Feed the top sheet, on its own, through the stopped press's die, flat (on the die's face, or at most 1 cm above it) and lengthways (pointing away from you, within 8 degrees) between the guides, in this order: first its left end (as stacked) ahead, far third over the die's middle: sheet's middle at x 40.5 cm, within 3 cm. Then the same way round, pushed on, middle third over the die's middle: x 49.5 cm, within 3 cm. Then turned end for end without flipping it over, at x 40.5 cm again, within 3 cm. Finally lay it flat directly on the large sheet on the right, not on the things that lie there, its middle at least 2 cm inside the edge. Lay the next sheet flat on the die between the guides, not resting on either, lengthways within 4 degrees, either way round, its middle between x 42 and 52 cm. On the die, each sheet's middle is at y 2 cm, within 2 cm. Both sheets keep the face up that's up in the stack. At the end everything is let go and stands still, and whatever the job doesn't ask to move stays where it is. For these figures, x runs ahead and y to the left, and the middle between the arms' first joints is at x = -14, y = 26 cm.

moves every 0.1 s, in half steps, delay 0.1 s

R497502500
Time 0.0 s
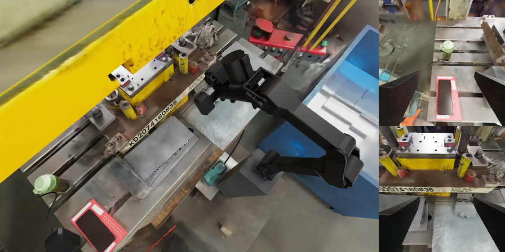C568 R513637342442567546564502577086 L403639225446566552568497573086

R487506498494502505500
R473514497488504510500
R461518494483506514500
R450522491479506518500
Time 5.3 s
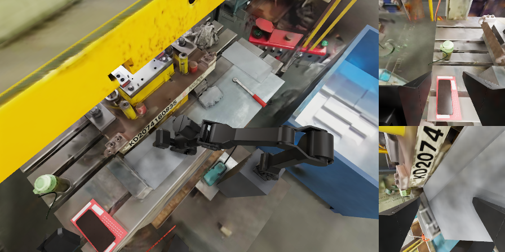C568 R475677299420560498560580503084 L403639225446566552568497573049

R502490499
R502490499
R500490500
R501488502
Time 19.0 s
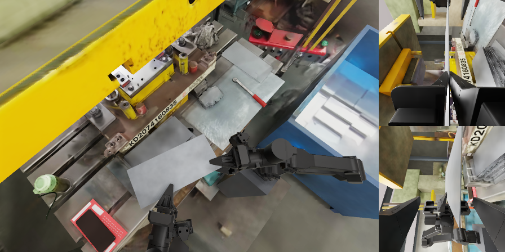C568 R514646277401494486494600501084 L487644261523501597500600498001

L513490441498518501499
L512494453500516500499
L510498465500512500500
L506498479500506500499
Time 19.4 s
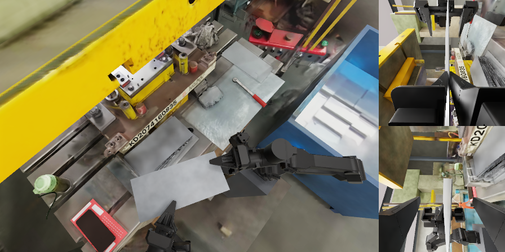C568 R514646277401494486494600501084 L490642251534501594500600498001

L502498490
hold
hold
hold
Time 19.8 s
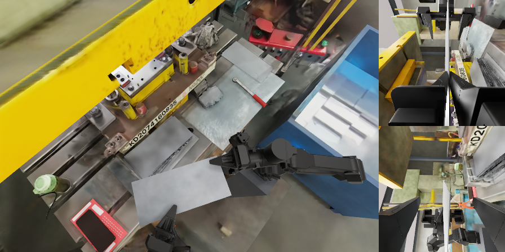C568 R514646277401494486494600501084 L490642250535502594500600498001

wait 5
R501500502500500500460
R501500504500500500460
R500498503500500500460
R500498500500500500460
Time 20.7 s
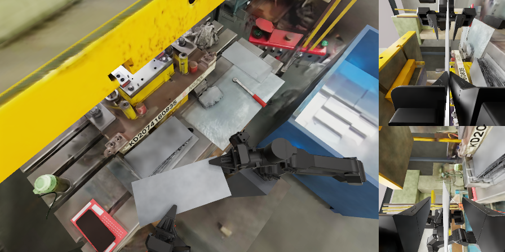C568 R514646277401494486494600501028 L490642250535502594500600498001

R502498499500500500472
R500500500500500500485
hold
hold
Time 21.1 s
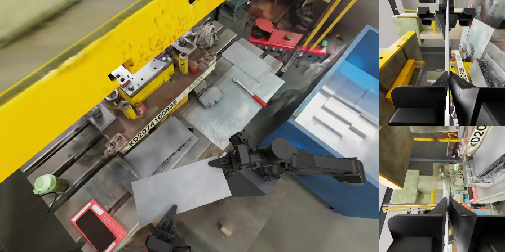C568 R514646277401494486494600501001 L490642250535502594500600498001

hold
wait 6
R503496500499500511500 L499500498500500500540
R504492499498500523500 L498500494501500502540
R504494499497500524500 L498502491500500500540
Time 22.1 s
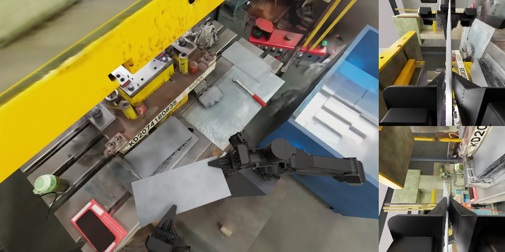C568 R514647277401490486490600501001 L489640250534500594500600500031

R503490500497500515500 L499506496497500500539
R501492502500500506499 L499506498497500500521
R502494499 L500504500500500500509
R502496499 L500504500
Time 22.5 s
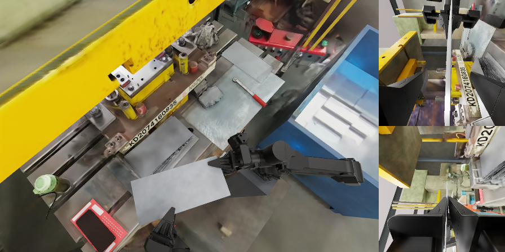C568 R514646277402484486484599500001 L489641249534500594500600500070

R502496499 L500504500
R501494502 L500506500
R502496499
hold
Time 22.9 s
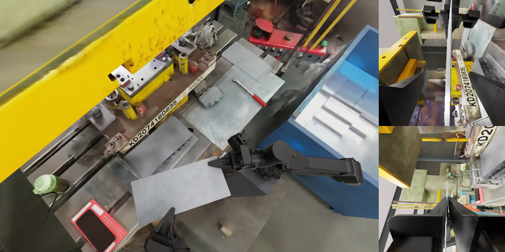C568 R514646277402484486484599500001 L489641249534500594500600499070

hold
hold
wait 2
R497498505500502500499
R490494516498508501499
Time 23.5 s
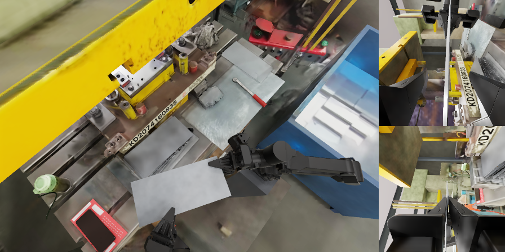C568 R514646277402483486483599500001 L489641249534500594500600499070

R483486533498516501499
R476478549498524501499
R470476566500532500499
R466476580501540502499
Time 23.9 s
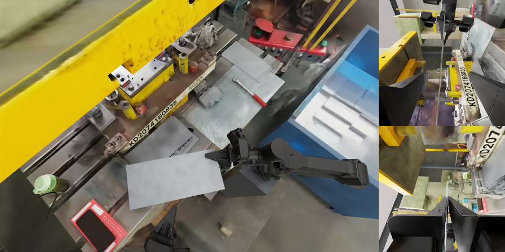C568 R510642286401483502483599501001 L489641249534500594500600499070

R465476591501544502499
R464478602498546501499
R465484609498548501499
R470492613498550501499
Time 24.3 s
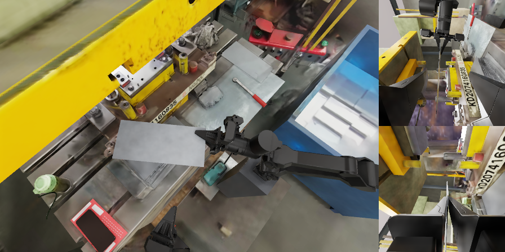C568 R503639306407483532484598507001 L489641249534500594500600499070

R477500615500550500499
R483508612500548500499
R489512607498544501499
R496516596498540501499
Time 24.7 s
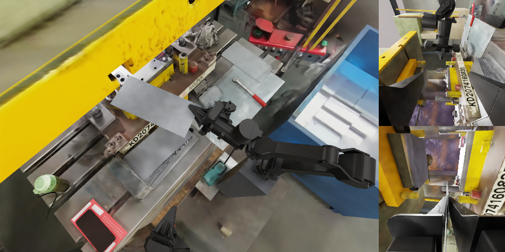C568 R499640328423483561487598512001 L489641249534500594500600499070

R502520585498536501499
R505520570499530498499
R505516551499522498499
R502510530500512500499
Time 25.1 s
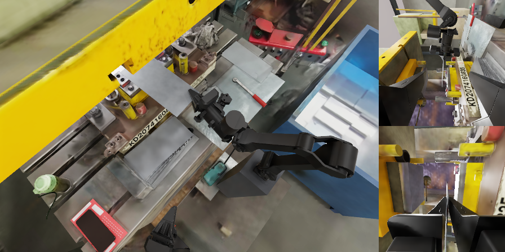C568 R500643342436483575490599514001 L489641249534500594500600499070

R502504511
hold
hold
hold
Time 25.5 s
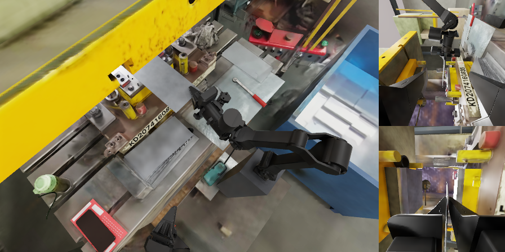C568 R500644344439483578491599514001 L489641249534500594500600499070

hold
R486512512497500497499
R463542534491500492499
R456552541488500492499
R476532524492500497499
R495506507
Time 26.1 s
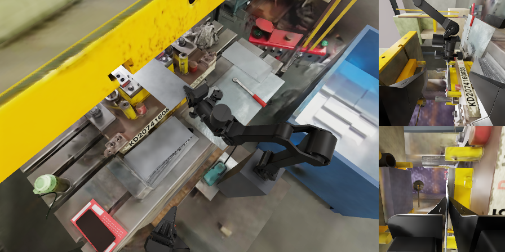C568 R495652350439490579495600508001 L489641249534500594500600499070

hold
hold
hold
R491500505499498498500
R471500522496498495500
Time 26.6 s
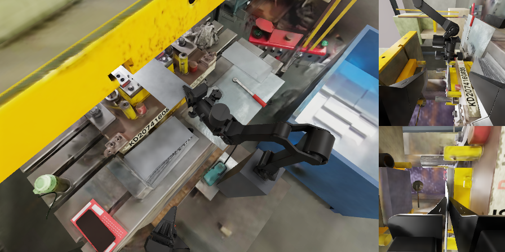C568 R494652350439491578495600508001 L489641249534501594500600499070

R449498542491500492500
R436498555488500489500
R437500559487500488500
R448502553488500489500
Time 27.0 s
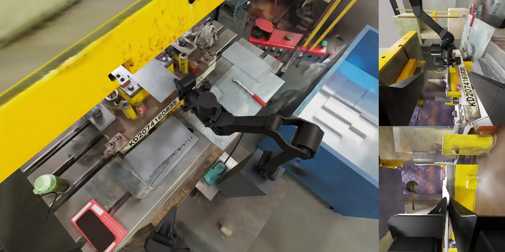C568 R483651360438500578501600501001 L489641249534501594500600499070

R466506534491500492500
R486508515495500497499
R497506503
R501506502
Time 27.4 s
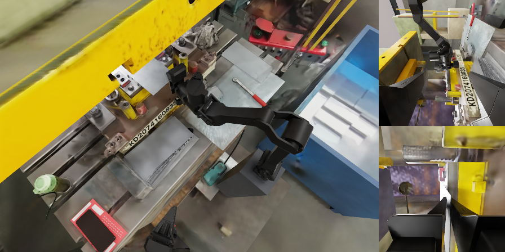C568 R479651364438504579503600497001 L489641249534501594500600499070

R500506500
R500506500
R500506500
R500506500
R500506500
hold
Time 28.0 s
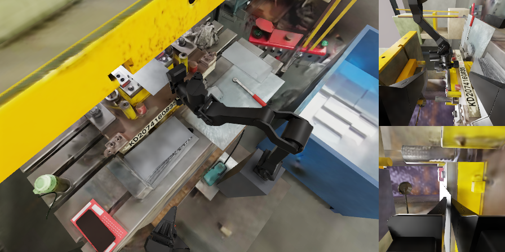C568 R479651364438505579503600497001 L489641249534501594500600499070

hold
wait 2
R506492495
R521476479504500502499
R543458458507498505499
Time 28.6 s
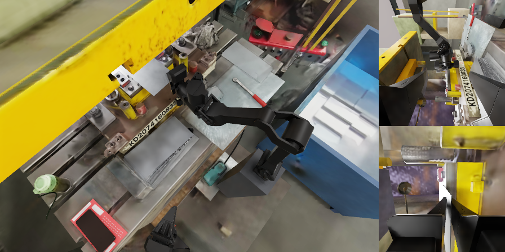C568 R481650363438505578504600497001 L489641249534501594500600499070

R564444440511496509499
R578440431513496512500
R582448427513496512500
R583454428513498512500
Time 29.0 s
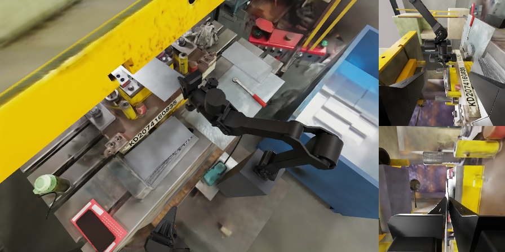C568 R493642352436497577499600503001 L489641249534501594500600499070

R577468439513498512500
R559482452511498509500
R536488472508498506500
R514490488
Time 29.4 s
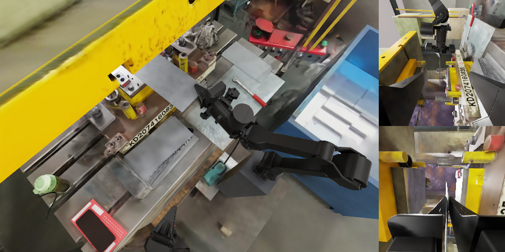C568 R506637341435487575493599510001 L489641249534501594500600499070

R506490498
R502490499
R502492499
R502492499
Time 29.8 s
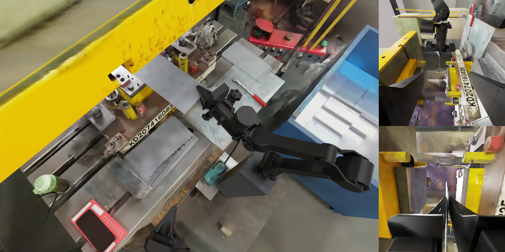C568 R507637340435486575492599511001 L489641249534501594500600499070

R500492500
R500494500
R501496502
hold
hold
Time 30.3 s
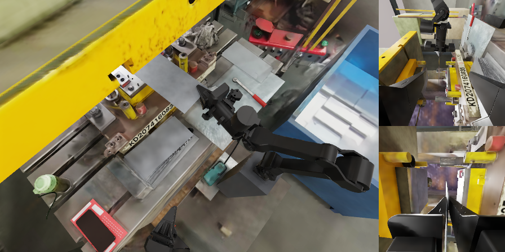C568 R507636340435486575491599512001 L489641249534501594500600499070

L504498499
L519492497499506498500
L539482493497514500500
L556472486496518498500
L573464474496524498500
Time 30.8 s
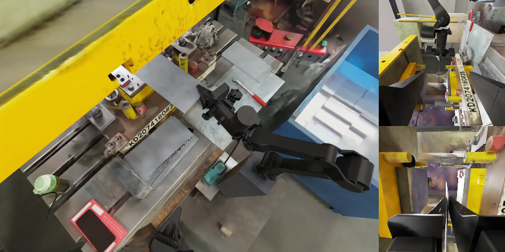C568 R507636340435485575491599512001 L495639248540502591501600498070

L585458461494528500500
L592452447493532498500
L594448432492536499500
L591446416492538499500
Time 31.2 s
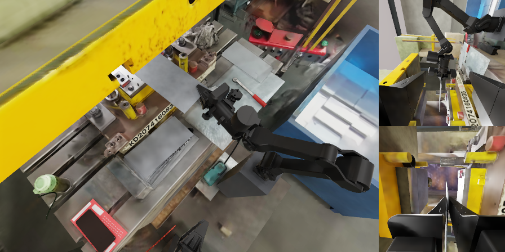C568 R507636340435485575491599512001 L513631239558506581500600493070

L583444400493540501500
L567444387493540501500
L552446379491540502500
L533452376493540504500
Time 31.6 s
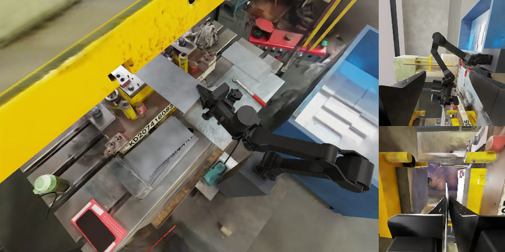C568 R507636340435485575491599512001 L530620219578510561497599488070

L516456378493538504500
L497462386494536505500
L484468395495534504500
L474472412495530504500
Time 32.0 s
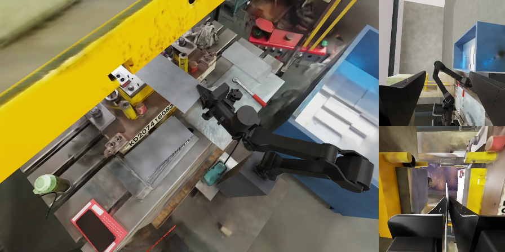C568 R507636340435485575491599512001 L533612195591515538490598485070

L472478424497526503500
L471484445497520503500
L475488461498516501500
L485494479500510503500
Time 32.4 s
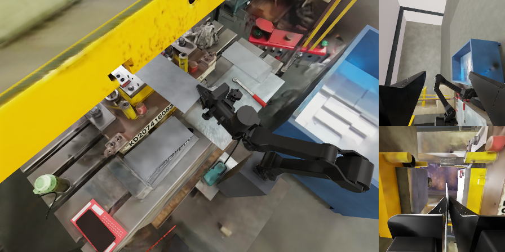C568 R507636340435485575491599512001 L526607180596517521486598486070

L494498490
hold
hold
hold
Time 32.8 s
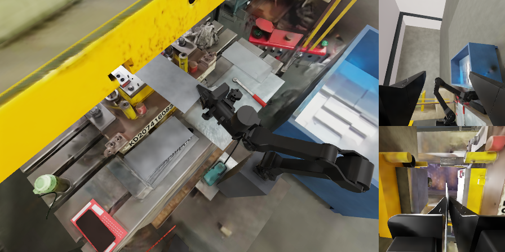C568 R507636340435485575491599512001 L525606178597517519485598486070

hold
hold
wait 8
R495498491498498501500
R485492471498488501500
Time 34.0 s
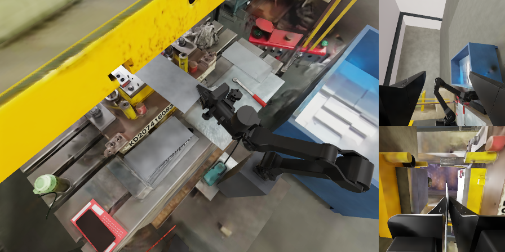C568 R507636340435485575491599512001 L525606178597517519486598486070

R472482437500474503500
R464474407501462504500
R463470374501448504500
R472466350502440506500
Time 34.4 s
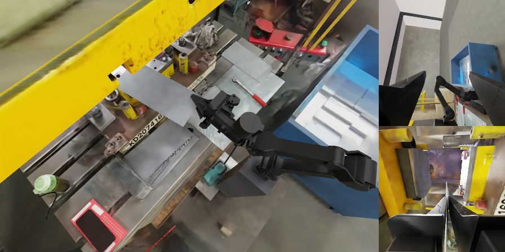C568 R500631322419484557486599509001 L525606178597517519485598486070

R484464331501432507500
R505464319500426506500
R530468314500424506500
R556470317500422506500
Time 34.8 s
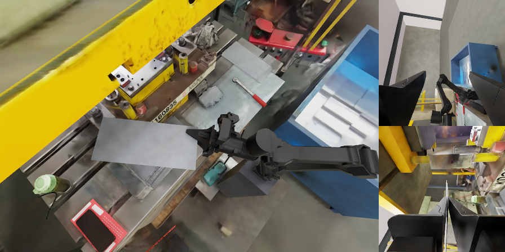C568 R499624286403480510480598500001 L525606178597517519485598486070

R578476330500420506500
R599480349500422506500
R612484369500424506500
R617490394498430504500
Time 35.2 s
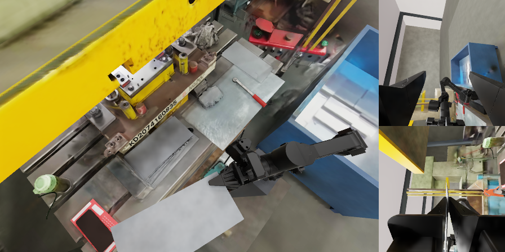C568 R514620258410476464479597489001 L525606178597517519485598486070

R614494418498436504500
R604498440498444504500
R587500460498456501500
R567502474500466500500
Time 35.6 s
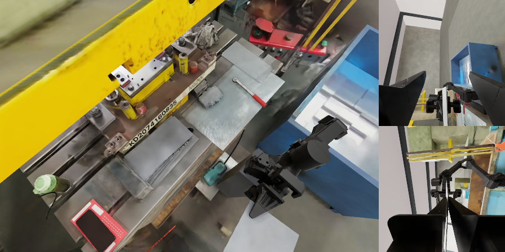C568 R536619242434473430483596479001 L525606178597517519486598486070

R539500487500480500500
R516500497498492501500
hold
hold
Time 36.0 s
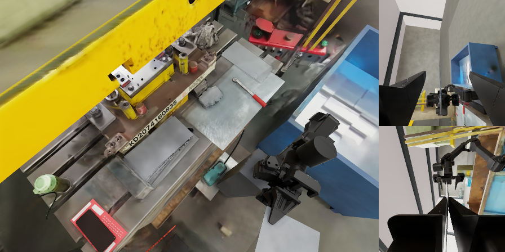C568 R544618239444471423484596475001 L525606178597517519486598486070

hold
hold
L507498523499488498500
L517498578497462500500
L515496622497444500500
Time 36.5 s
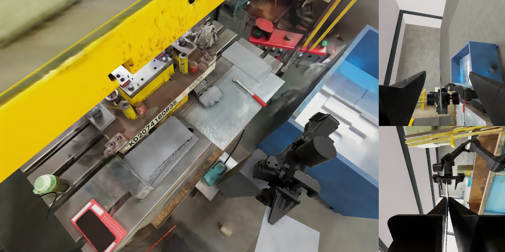C568 R544618239443471423484596475001 L526606182595517525487598485070

L506498608500452500500
L500500552500476500500
L500500513
hold
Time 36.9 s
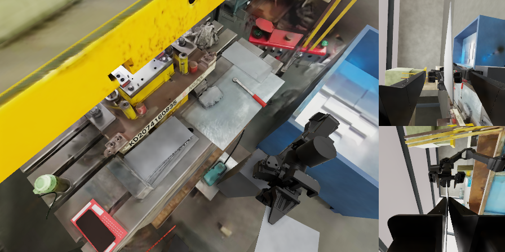C568 R544618239443471423484596475001 L527606198586517549491598481070

hold
hold
hold
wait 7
L500500500500500500460
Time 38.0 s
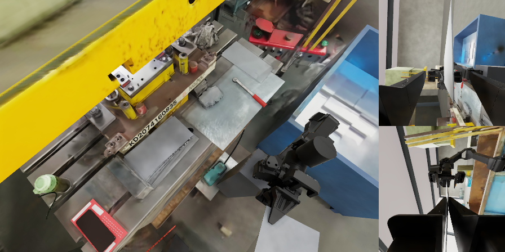C568 R544618239443471423484596475001 L527606199585517549491598481070

L500500500500502500460
L500500500500502500460
L500500500500500500467
L500500500500500500489
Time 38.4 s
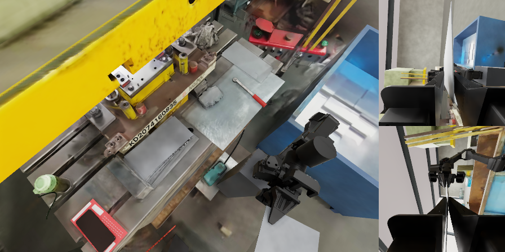C568 R544618239443471423484596475001 L527606198586517548491598481001

hold
hold
hold
hold
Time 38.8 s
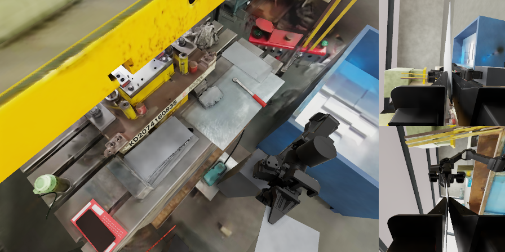C568 R544618240443470423484596475001 L527606198586517548491598481001

R500502503502500499540 L497496497505500490499
R502500506500500500540 L495494497511500482499
R504502505500500500540 L495494497513500478500
R504506502502500499540 L495490497508500485500
R500504500502500499538 L497490497503500495499
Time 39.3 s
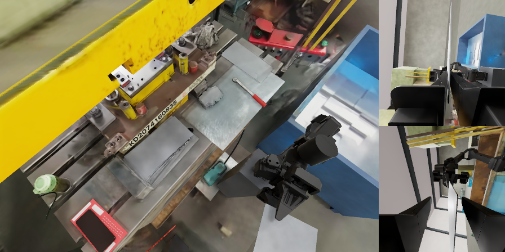C568 R545618240443470423484595475059 L528606199587507549500599486001

R498502501500500500526 L497494497
R497502500500500500505 L497494497
R499504498 L497494500
R499504498 L499496498
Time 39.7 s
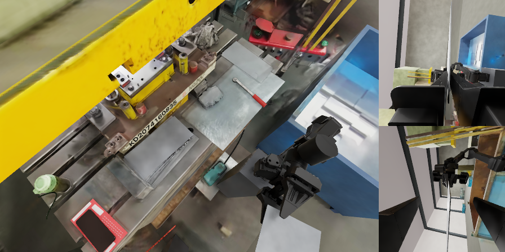C568 R545618241444470423484595474086 L527606199587508549499599486001

L499496498
hold
L497496500
hold
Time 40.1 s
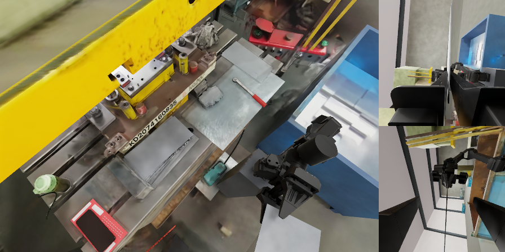C568 R544618241443470423484595475086 L527606199587507549500599486001

hold
hold
hold
L489502512500492500499
L459502538500470500499
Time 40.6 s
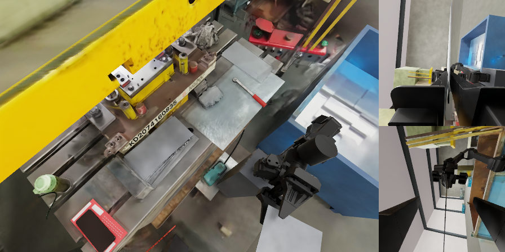C568 R544618241443470423484595475086 L527606199586507550500599486001

L420502563500444500499
L387504574498426501499
L370502564498424501499
L381502542498434501499
